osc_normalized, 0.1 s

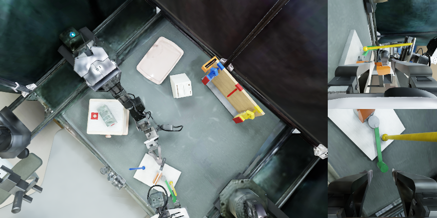R -202 -236 82, 30 2 -95, 87 -41 26, 35. L -118 -85 87, -34 -94 -4, -6 -2 100, 30. Camera -29 -15 885, 11 10 -99, 69 -72 0

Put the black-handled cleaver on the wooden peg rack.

[0.000, 0.000, 0.000, 0.000, 0.000, 0.000, -0.17, -0.006, -0.016, 0.003, 0.000, 0.000, 0.000, 0.01]
